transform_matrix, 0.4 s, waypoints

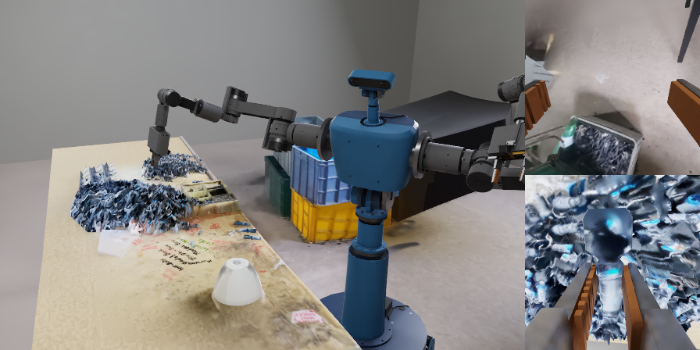R 354 -803 150, 19 -10 -98, 48 88 0, 14. L 371 488 361, 67 0 -74, -38 -86 -35, 68. Base. Camera 1740 610 815, -79 -51 -34, -54 84 0
right matrix: -0.857 0.481 0.187 0.354 0.469 0.877 -0.105 -0.803 -0.214 -0.002 -0.977 0.150; gripper: 0.014
left matrix: 0.637 -0.381 0.670 0.371 -0.515 -0.857 0.001 0.488 0.574 -0.346 -0.742 0.361; gripper: 0.068
base: 0.000 0.000 0.000

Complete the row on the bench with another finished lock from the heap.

right matrix: -0.949 0.253 0.188 0.377 0.238 0.966 -0.097 -0.769 -0.207 -0.048 -0.977 0.152; gripper: 0.000
left matrix: 0.637 -0.382 0.670 0.371 -0.515 -0.857 0.001 0.488 0.574 -0.346 -0.742 0.361
